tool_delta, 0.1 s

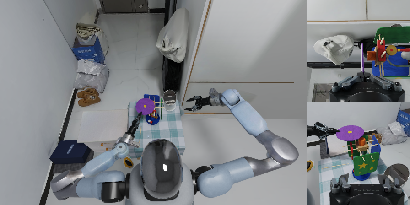R 210 963 590, -73 64 22, 29 0 96, 69. L -107 1024 566, 40 -4 92, 0 100 4, 3. Camera 1327, -1 84 54, 100 2 0

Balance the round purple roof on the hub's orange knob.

R500500500500500500501 L510489524501499500497
